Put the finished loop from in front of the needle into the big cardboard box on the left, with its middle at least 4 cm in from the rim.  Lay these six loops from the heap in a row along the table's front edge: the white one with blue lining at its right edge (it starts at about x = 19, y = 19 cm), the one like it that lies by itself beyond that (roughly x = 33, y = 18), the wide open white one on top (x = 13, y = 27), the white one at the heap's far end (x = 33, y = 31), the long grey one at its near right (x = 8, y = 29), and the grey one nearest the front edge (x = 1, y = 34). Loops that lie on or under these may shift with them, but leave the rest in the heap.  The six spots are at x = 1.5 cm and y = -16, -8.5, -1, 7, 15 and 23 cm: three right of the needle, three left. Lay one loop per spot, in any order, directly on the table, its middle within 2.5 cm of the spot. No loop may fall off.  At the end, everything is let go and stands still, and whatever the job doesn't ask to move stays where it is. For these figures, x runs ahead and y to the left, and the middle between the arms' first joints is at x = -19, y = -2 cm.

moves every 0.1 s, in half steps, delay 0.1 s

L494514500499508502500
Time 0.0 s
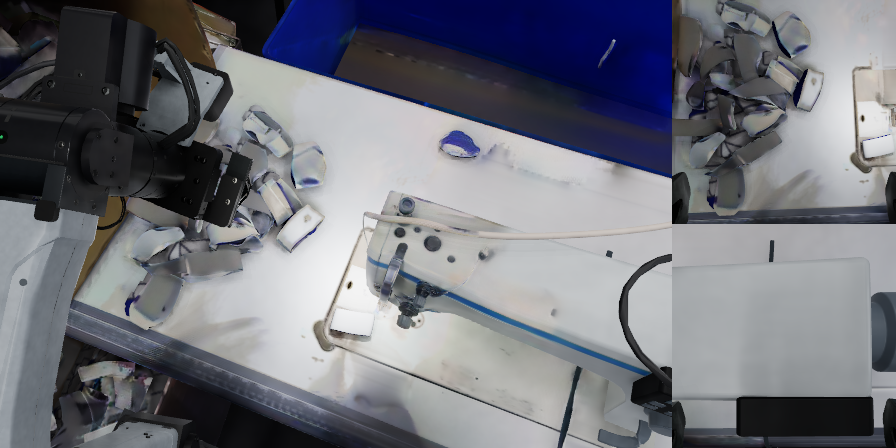C565 R590630272516588544594500465098 L463630321519587545592499461098

L489528499499516504500
L482550497498530509491
L476558497498538509491
L478558496503548510489
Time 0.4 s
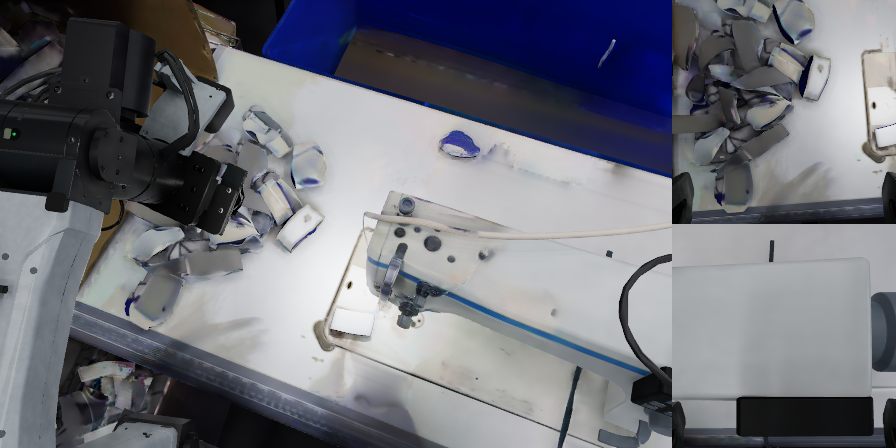C565 R590630272516588544594500465098 L460637321518590540590502456093

L480556496507554508494
L482556497509558508491
L482558497511560507494
L483558499511562507490
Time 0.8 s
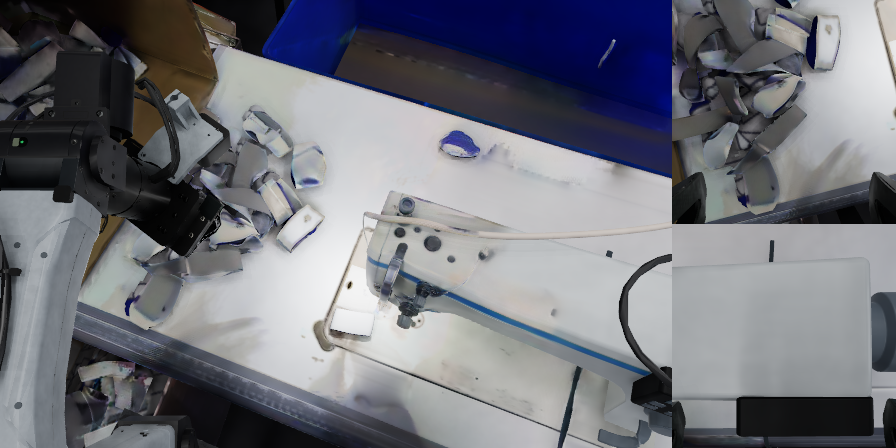C565 R590630272516588544594500465098 L455649321519593533578506438081

L483560499511562507493
L483560499512560507490
L483564499512560507494
L481568499512560507491
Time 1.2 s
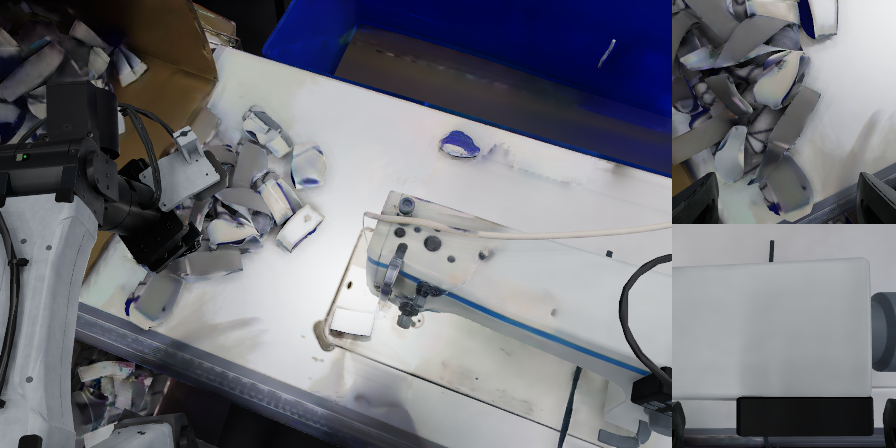C565 R590630272516588544594500465098 L449661320521593529558512420068

L482568501512560507494
L480572504512560507490
L482572503510558505493
L490550503509544502500
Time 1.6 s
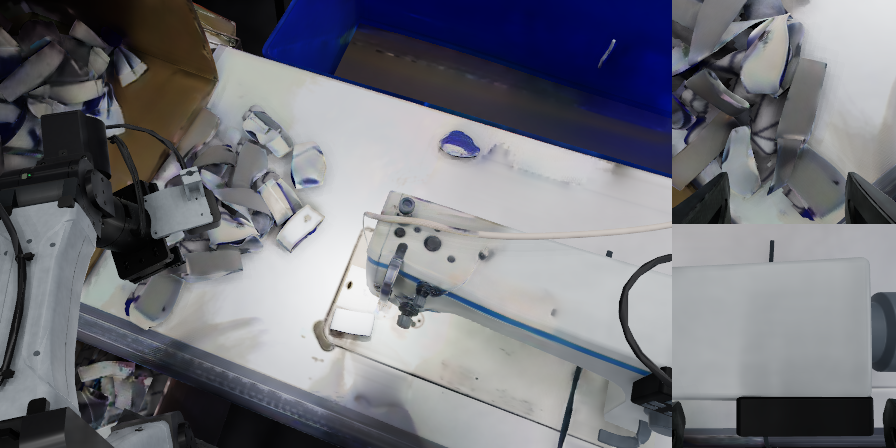C565 R590630272516588544594500465098 L444674320522594526532518407055

L497544503508538500494
L501540502510532497494
L503546497505528496500
L503544495503522495500
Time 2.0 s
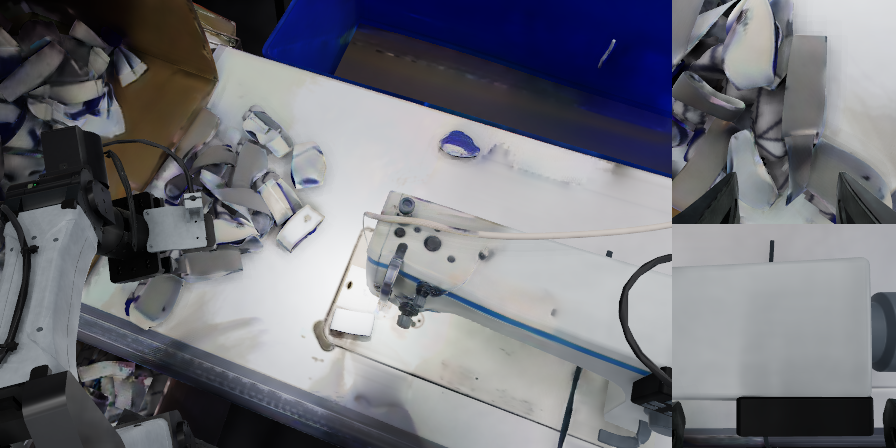C565 R590630272516588544594500465098 L442680321522594526517523404050

L507528496502516493500
L510522497502512491500
L513520496501508489500
L515524493497506489500
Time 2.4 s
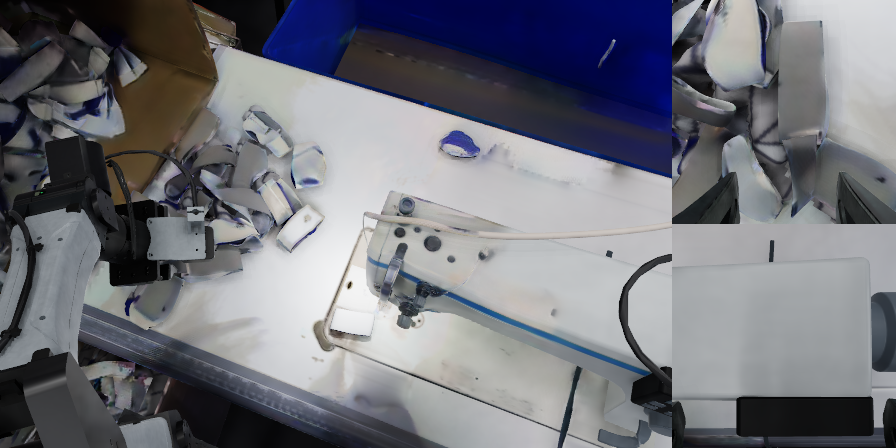C565 R590630272516588544594500465098 L441684322521594527509526404050

L516526491497504489500
L516524491497502489500
L518524490497502489500
L517518493497502489500
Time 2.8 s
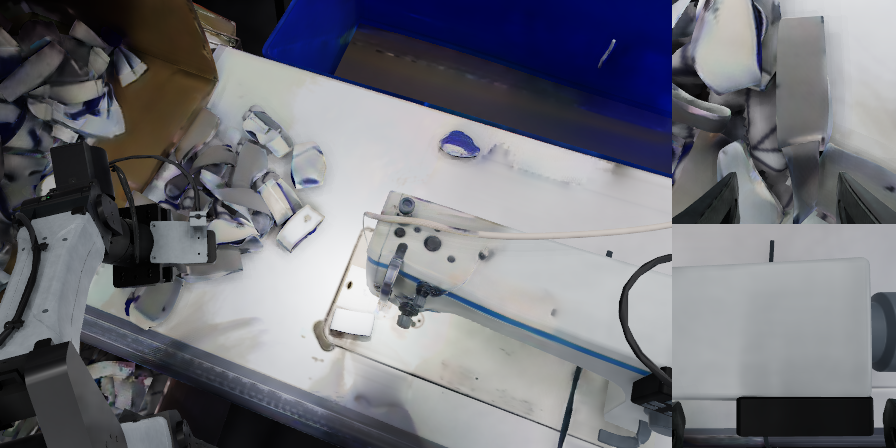C565 R590630272516588544594500465098 L441688322522594527508526404050

L518514490497502489500
L518510490495502489500
L519508486495502489500
L519506486495504489500
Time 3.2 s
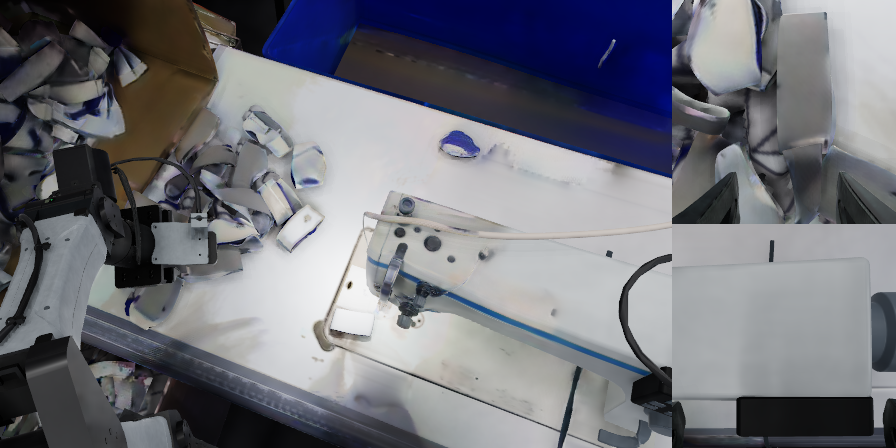C565 R590630272516588544594500465098 L441689322522594528508527404050

L519506486495502489500
L515506487495502489500
L512504490496502493500
L508504491496502495500
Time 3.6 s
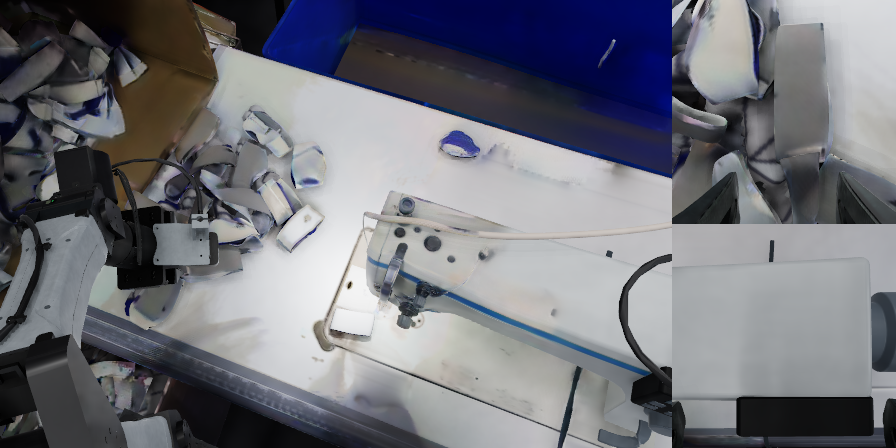C565 R590630272516588544594500465098 L442689322525593528508526404050

L504502493
L502502493
L500502494
L500500494
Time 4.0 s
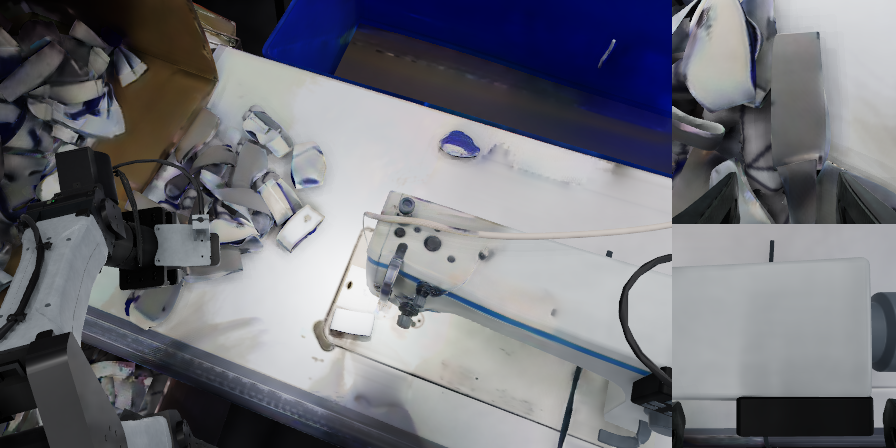C565 R590630272516588544594500465098 L443689322526593527508526404050

L499500496
hold
hold
hold
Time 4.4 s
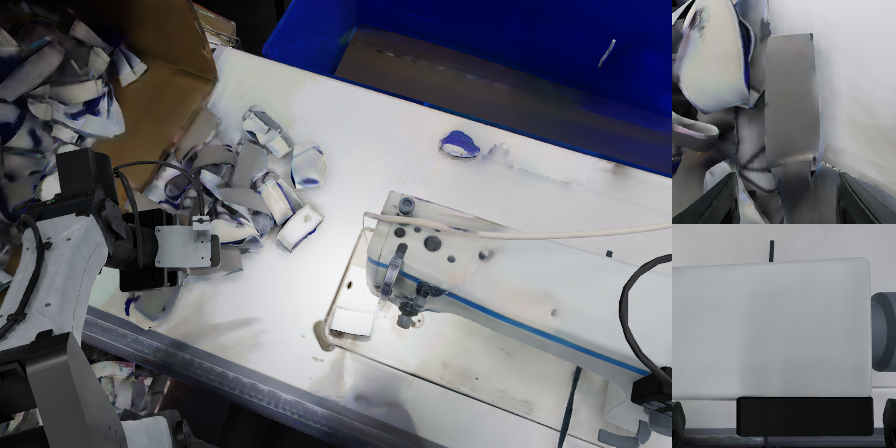C565 R590630272516588544594500465098 L443690321527593526508525403050

hold
L506514505501496502500
L514530506501494502500
L516538510501492502500
L512538519503492503500
L504528528507492504500
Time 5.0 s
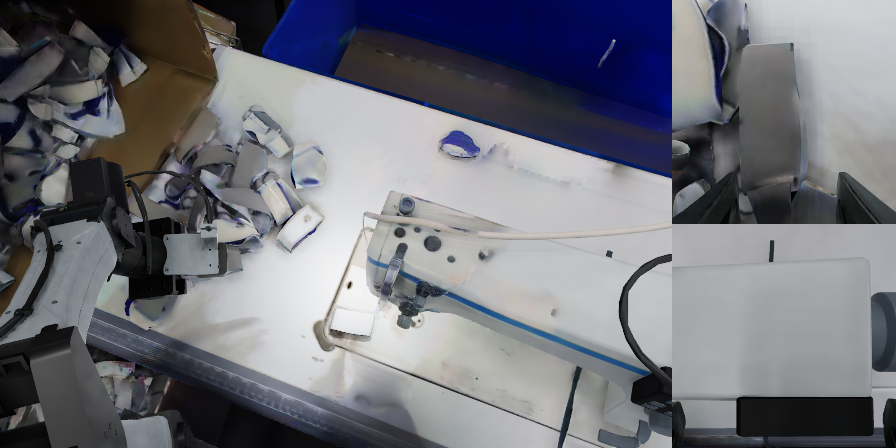C565 R590630272516588544594500465098 L446694319528593523509521403050

L500522527508494506500
L499520525508494506500
L499520525508496506500
L501522523506496506500
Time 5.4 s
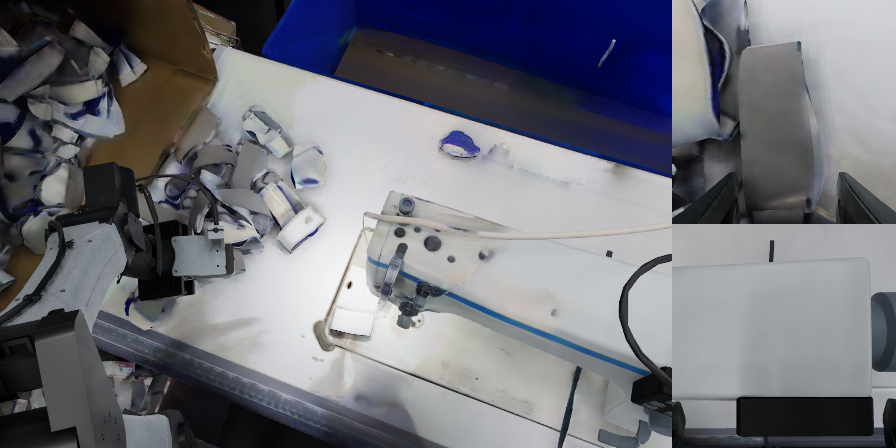C565 R590630272516588544594500465098 L447699321528593524511521403050

L501522523506496506500
L498516521506496506500
L493508519506496506500
L493502519506496506500
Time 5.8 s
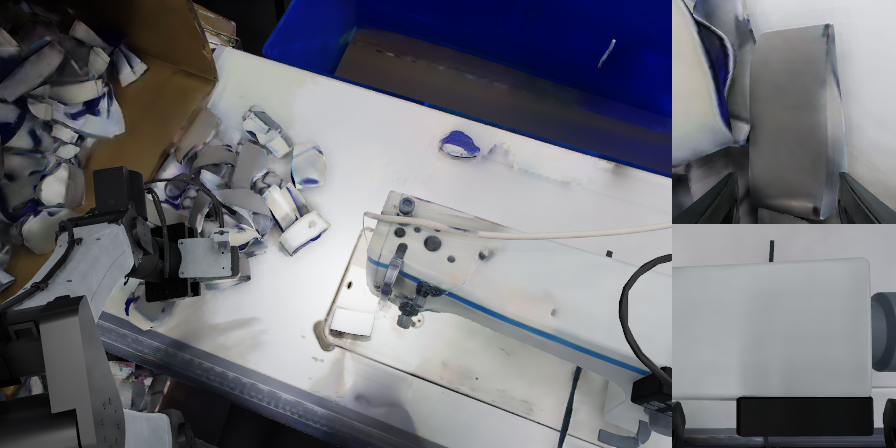C565 R590630272516588544594500465098 L448701321529593523510521403050

L493502517506496506500
L493502517506496506500
L493502517506496506500
L492502515506496506495
L492502515506498506495
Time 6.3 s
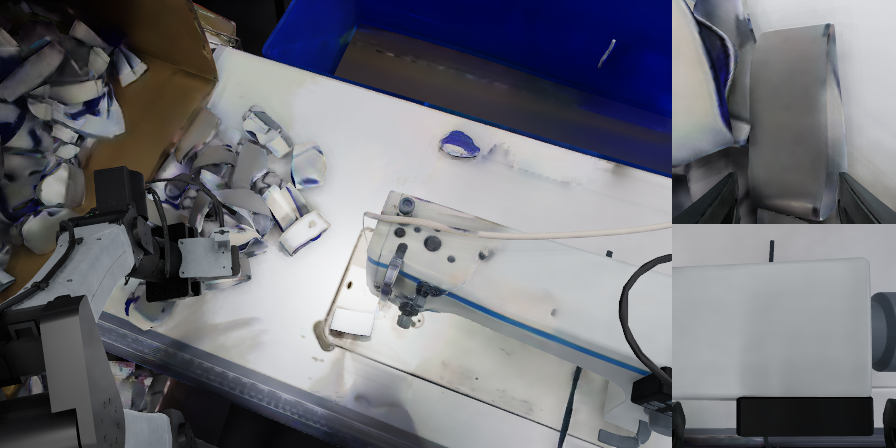C565 R590630272516588544594500465098 L448701321528593523511521403047

L491502513506498506494
L493502511504498505494
L492502509504498505494
L494502506504498505494
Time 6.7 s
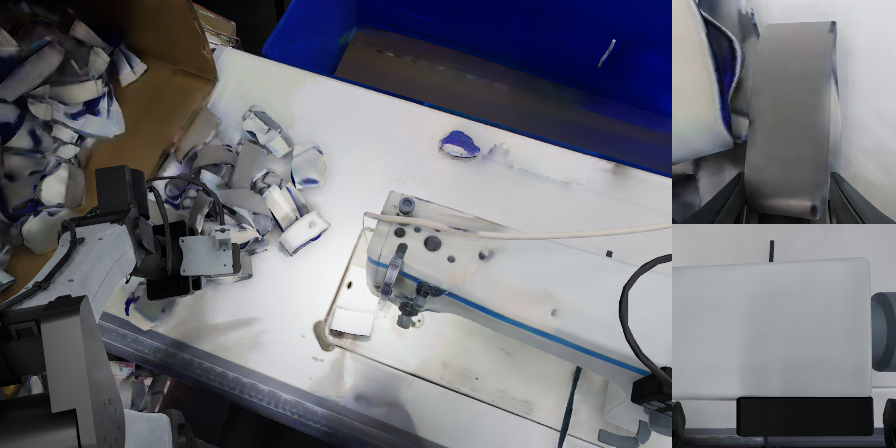C565 R590630272516588544594500465098 L448701322528593525512522403040

L493504504501500504494
L494502502501500504494
L495502504501500504494
L495502504503500503494
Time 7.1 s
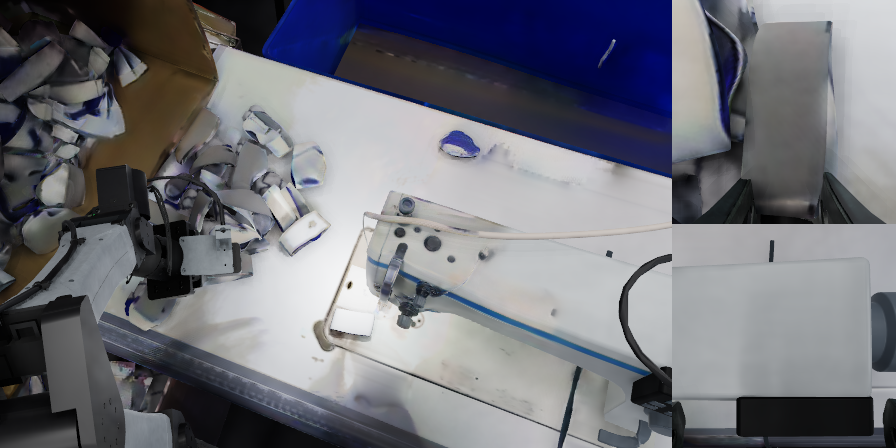C565 R590630272516588544594500465098 L448701322527593525512523403034

L495502504503500503495
L495502504501500504495
L500488500501500504507
L503476497
L510450491
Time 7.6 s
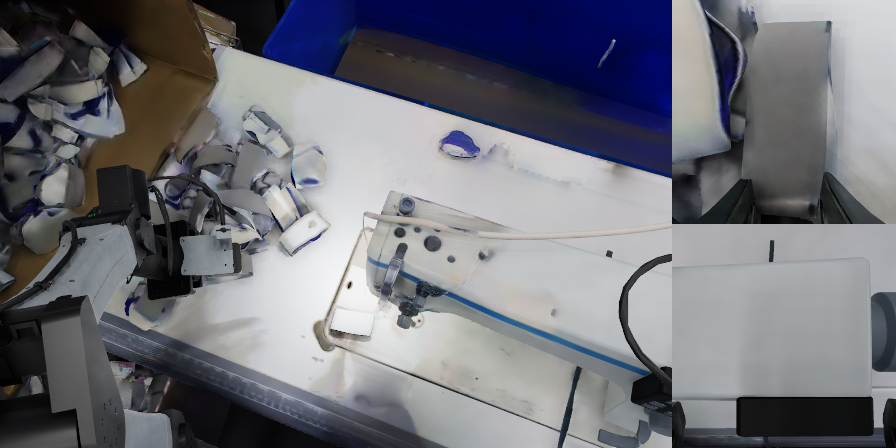C565 R590630272516588544594500465098 L448701322527593525512523403033

L514426483
L515416481
L516416478499500496507
L515442474494500494500
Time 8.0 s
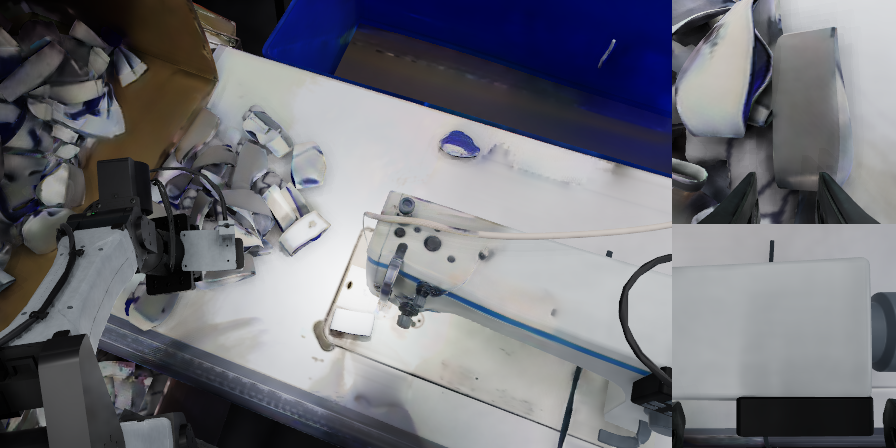C565 R590630272516588544594500465098 L449693323523593530511528405030

L513464473492500494500
L511476476492500494507
L500500500500500500500
L500500500
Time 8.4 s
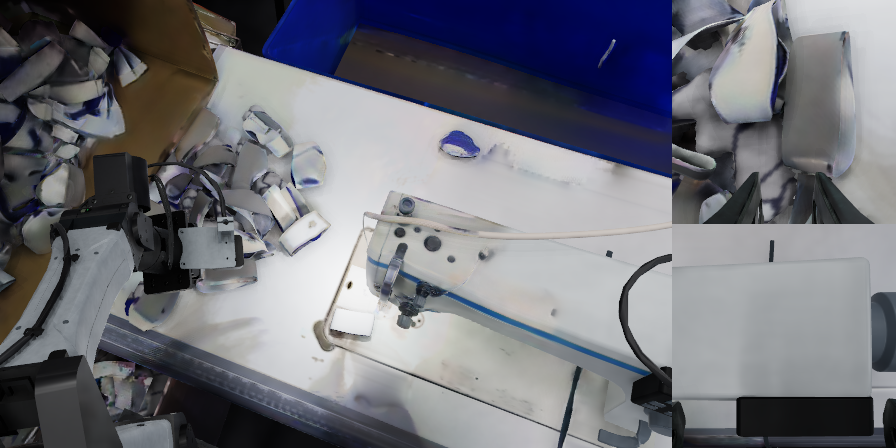C565 R590630272516588544594500465098 L449691322523593528512526404027

L501500498499500498507
L506498492
L507498489494502495500
L507496488494502495507
